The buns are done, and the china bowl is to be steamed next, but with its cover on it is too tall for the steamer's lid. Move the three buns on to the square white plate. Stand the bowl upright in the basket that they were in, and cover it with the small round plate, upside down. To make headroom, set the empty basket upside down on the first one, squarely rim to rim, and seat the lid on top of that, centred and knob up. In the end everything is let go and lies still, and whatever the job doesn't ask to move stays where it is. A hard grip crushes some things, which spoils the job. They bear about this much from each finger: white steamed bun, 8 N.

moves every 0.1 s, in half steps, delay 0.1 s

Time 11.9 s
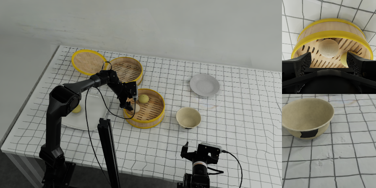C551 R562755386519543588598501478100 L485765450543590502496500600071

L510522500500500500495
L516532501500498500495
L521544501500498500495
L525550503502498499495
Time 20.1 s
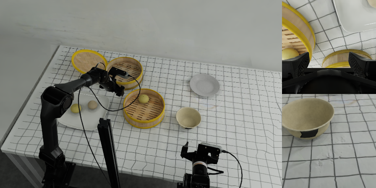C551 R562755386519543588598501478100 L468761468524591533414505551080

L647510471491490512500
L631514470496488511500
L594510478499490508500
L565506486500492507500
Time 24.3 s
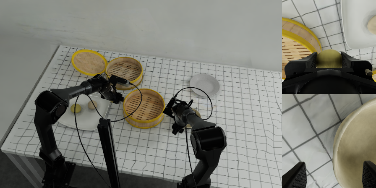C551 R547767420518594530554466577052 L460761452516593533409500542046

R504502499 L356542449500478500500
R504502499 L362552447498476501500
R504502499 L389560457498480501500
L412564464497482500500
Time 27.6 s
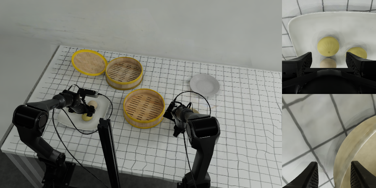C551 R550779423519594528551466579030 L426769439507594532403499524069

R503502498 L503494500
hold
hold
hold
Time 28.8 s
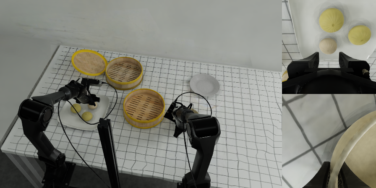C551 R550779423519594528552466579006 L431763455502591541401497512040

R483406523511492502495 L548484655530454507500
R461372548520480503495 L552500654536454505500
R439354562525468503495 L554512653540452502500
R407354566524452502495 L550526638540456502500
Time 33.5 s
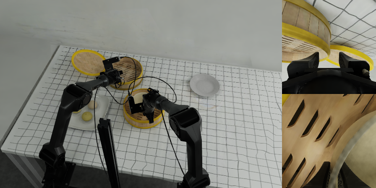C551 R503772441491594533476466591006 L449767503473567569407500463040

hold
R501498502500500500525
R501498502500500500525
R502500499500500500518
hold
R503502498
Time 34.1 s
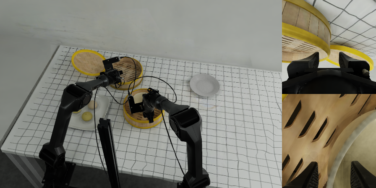C551 R503772442490593534477464590030 L449767503473567569407500463040

R503504498
R503504498
R504496495
R504488492
R511468484
R516452478496502498500
R543438477493506498500
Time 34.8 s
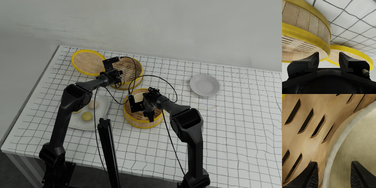C551 R504767441490593535477464590030 L449767503473567569407500463040

R565430480492510496500
R600442499492518496500
R622458515492524499500
R639488537496530501500
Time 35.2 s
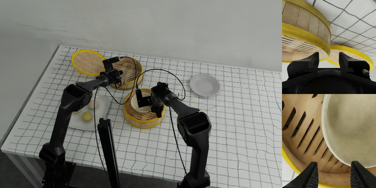C551 R519757441496594534484466593030 L449767503473567569407500463040

R643510552500532503500
R638532566507530502500
R632548578512530503500
R628560586520526503500
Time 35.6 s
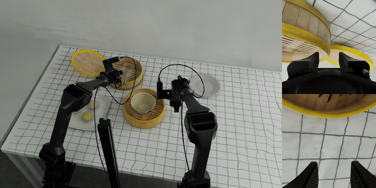C551 R544760450502593536501464593030 L449767503473567569407500463040

R628562591525526503500
R629558593533522500500
R632554593539522498500
R621544586542518496500
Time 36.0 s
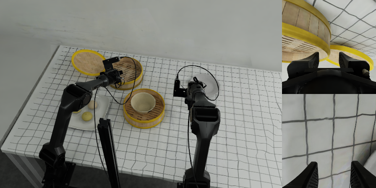C551 R566770464509586550514449585030 L449767503473567569407500463040

R612536578541516494500
R582522558534510495500
R558514543526508495500
R531506527516504498500
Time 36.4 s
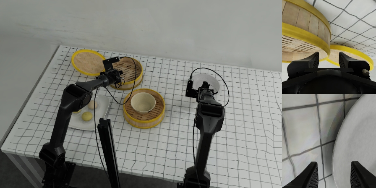C551 R580774473515576563517435574030 L449767503473567569407500463040

R512504516508504501500
R502504509
R499504506
R499506506
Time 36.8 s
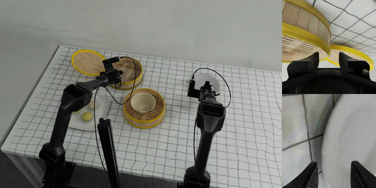C551 R583774475516573566517432571030 L449767503473567569407500463040

R499506506
R499504506
hold
hold
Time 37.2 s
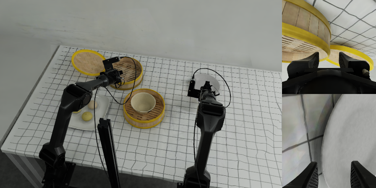C551 R583775476517573567518431571030 L449767503473567569407500463040

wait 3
R500504500
R503506500
R502514503
R502522506
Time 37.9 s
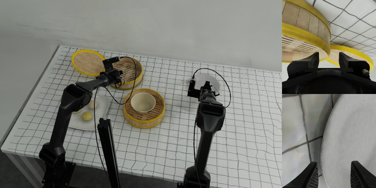C551 R583776476516573567519431570030 L449767503473567569407500463040

R505524514
R507522520
R509512526
R511506527
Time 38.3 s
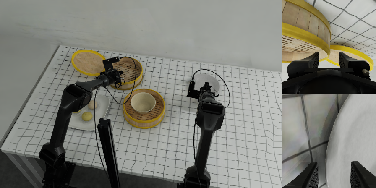C551 R584780479516572567518431570030 L449767503473567569407500463040

R507504520
R503506510
R501506502
R500504497
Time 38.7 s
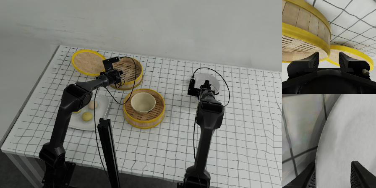C551 R585780483516572568519430569030 L449767503473567569407500463040

R499504496
R499504496
R499504496
R499504496
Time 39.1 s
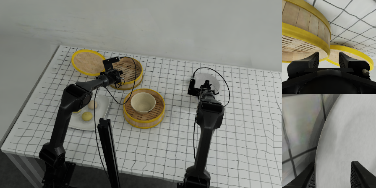C551 R585780483517572568519430569030 L449767503473567569407500463040

R499504496
R499502496
hold
hold
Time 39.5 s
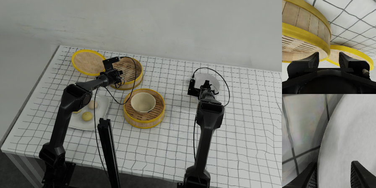C551 R585781482516573567518431570030 L449767503473567569407500463040

hold
hold
R503498500500500500471
R503498500500500500471
R503494500503498498484
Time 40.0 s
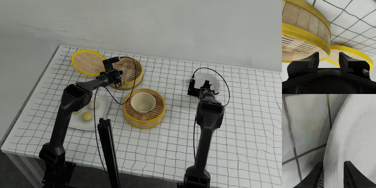C551 R585780483516572567518431570014 L449767503473567569407500463040

R502500496503498498491
R498498491509498498493
R495492486516500498494
R495472484529502495495
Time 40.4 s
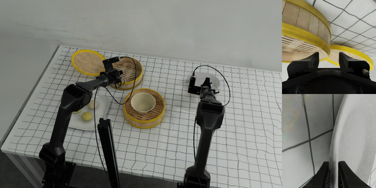C551 R585774485518565574515424563005 L449767503473567569407500463040

R493456480541502494500
R477430487551504504500
R463400498559508515500
R436382501558512539497
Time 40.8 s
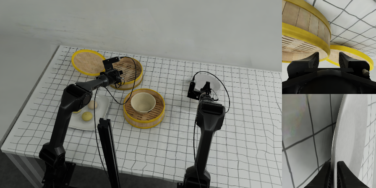C551 R583772480520553583520415549004 L449767503473567569407500463040

R411376502554514557497
R397384493545516576497
R392394487538516586497
R396400479533514593497
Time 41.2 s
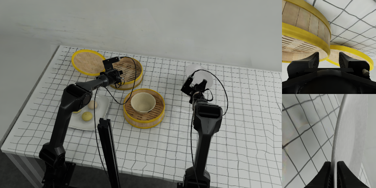C551 R567758479511541591553420529004 L449767503473567569407500463040

R399400476531514597497
R404402473528512597497
R403404468527510595497
R405406464524510597497
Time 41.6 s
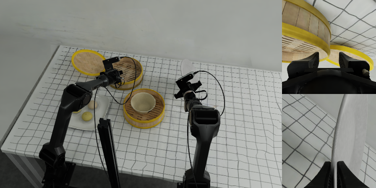C551 R551747474501535594589457515004 L449767503473567569407500463040

R408408462521508597497
R413412458517506598497
R418416455515506599497
R421420452511504600497
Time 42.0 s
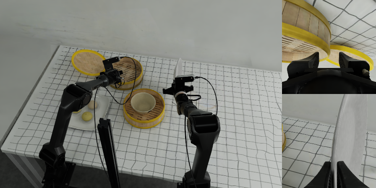C551 R538739468491530595600501510004 L449767503473567569407500463040

R421424449508502600497
R426430446502500599497
R429434443500500598497
R432442441494498598497
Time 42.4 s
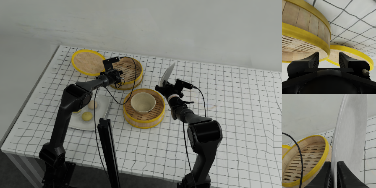C551 R524732458478524594581558504004 L449767503473567569407500463040

R434446440492498599497
R437452437488498597497
R441458437484498595497
R451474442484498585497
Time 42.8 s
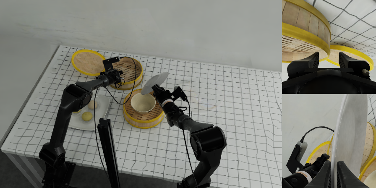C551 R512729447466522592542591494004 L449767503473567569407500463040

R458488449485498577497
R472504463493498553497
R483512478499500538497
R493508490506500521497
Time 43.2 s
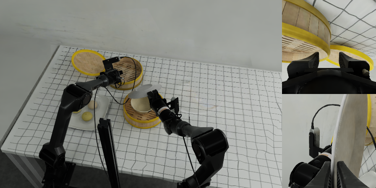C551 R507732441460521589513598483004 L449767503473567569407500463040

R496506498508500511497
R498494501509500506497
R497486500511500504497
R497480500512500503497
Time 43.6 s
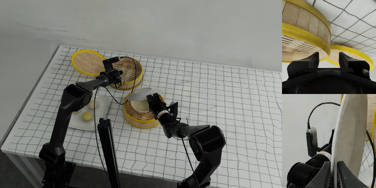C551 R507736440460520589507598482004 L449767503473567569407500463040

R497480500511498502497
R498480501510500503497
R498482501510500503497
R498484501508500501497
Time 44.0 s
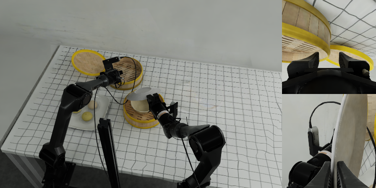C551 R507735440459517590506599484004 L449767503473567569407500463040

R500488500506500501497
hold
hold
hold
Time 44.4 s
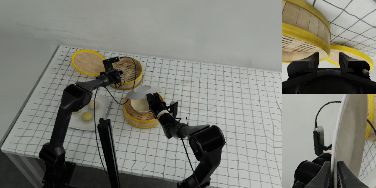C551 R507734440459515590505599486004 L449767503473567569407500463040

R500504500502500499508 L498504504
R500510497 L496510508
R500526497 L492520519
R501538494 L489528528
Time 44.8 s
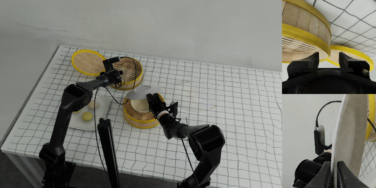C551 R507735440459514590506599487005 L449768503473568568407500463040

R501548494 L487532535
R502552493 L482532539
R504550495498500501500 L487524533
R504546492496500501500 L491516524
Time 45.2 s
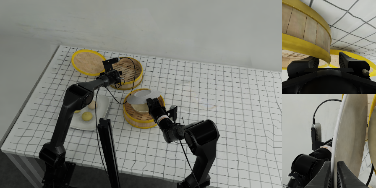C551 R507742439459514590507599487005 L447773508471568568408499462040

R506546488493500500500 L494506515
R508554484490500497500 L494504509
R507562482486500495500 L496502508
R508568481484500495500 L498500507
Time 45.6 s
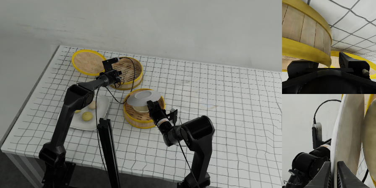C551 R508746438459512591506599489005 L447774509472568568407499462040

R508572484480500493500 L496500505
R506576485478500491500 L496500505
R506576488477500493500 L496500505
R507578487476500491500
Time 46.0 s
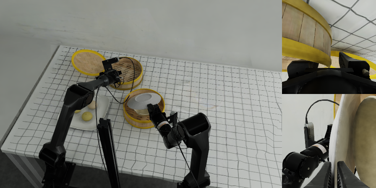C551 R508750437459514590507599487005 L446774510472568568407500462040

R506574485476500491500
R506574485476500491500
R506568485476500491508
R508566484476500491500
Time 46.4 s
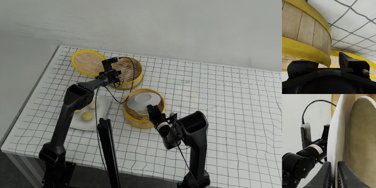C551 R508752437460515590507599487006 L446774510472568568407500463040

R508562484476500491500
R508560484477500493500
R508560484477500493500
R508560484477500493500
R507552487478500491500
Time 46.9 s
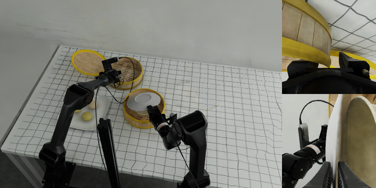C551 R508754437460516590507599485007 L446774510472568568407500463040

R506542488484500492500
R503532490488500494508
R502522493492500496500
R504516495493500498500
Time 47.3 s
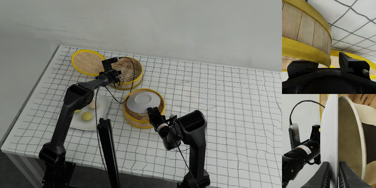C551 R508758436460522589509598480009 L446774510472568568407500463040

R503508498496500498508
R502506499
hold
R498494501
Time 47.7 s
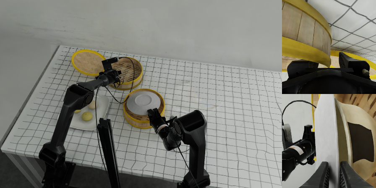C551 R508760436460525588510597477010 L446774510472568568407500463040

R498494501
R498494501
R500494503
R500494503
R498494501
R498496501
R498496501
hold
R498498501499500498540 L502500499500500500460
R500498503496500498540 L500500500500500500460
R498502504489500496530 L499502498498500501474
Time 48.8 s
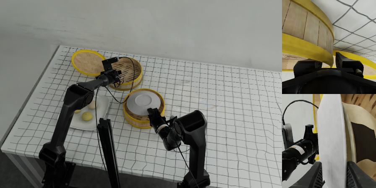C551 R508757436460522589509598480041 L446774511473567569407500463012

R500522503477500490511 L498504497498500501489
R498534504465500484500 L500496497500500500488
R500538503458500482500 L500488497500500500488
R498540501454500480500 L503470490499498496490
